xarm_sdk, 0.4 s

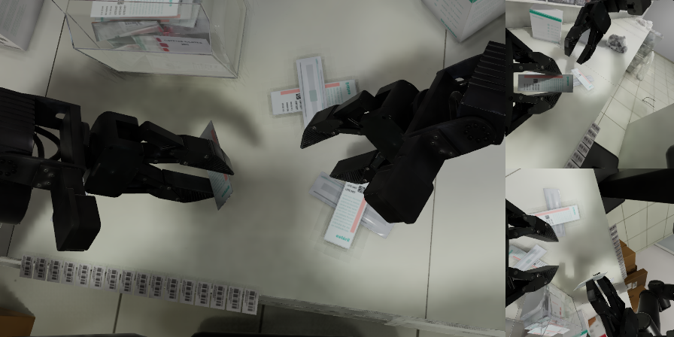R 364 -153 115, 0 65 -76, 54 64 55, 49. L 330 -20 131, 0 -73 -69, -53 58 -62, 36. Camera 155 -198 856, 24 17 -95, 5 -98 -17
right.set_servo_cartesian([364.3, -152.5, 114.8, 144.2, -20.7, 154.0])
right.set_gripper_position(406)
left.set_servo_cartesian([330.3, -19.9, 130.6, -138.1, -22.4, -156.8])
left.set_gripper_position(295)

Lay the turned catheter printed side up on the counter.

right.set_servo_cartesian([368.6, -191.4, 78.4, 173.7, -2.3, 157.0])
right.set_gripper_position(409)
left.set_servo_cartesian([332.5, -16.4, 72.2, -169.4, -3.7, -161.4])
left.set_gripper_position(207)
